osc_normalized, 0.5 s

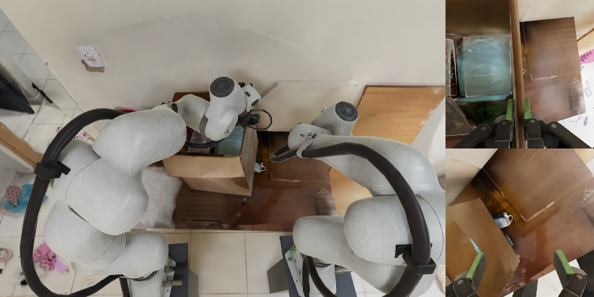R 396 -328 362, 25 8 -96, -67 -70 -24, 91. L 460 -98 437, 25 -27 -93, -23 -95 21, 15. Camera -136 18 1304, 50 -2 -87, -7 -100 -2

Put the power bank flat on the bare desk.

[0.090, 0.080, -0.373, 0.172, 0.119, -0.299, -0.99, 0.055, 0.244, 0.107, -0.138, 0.037, 0.001, 1.00]
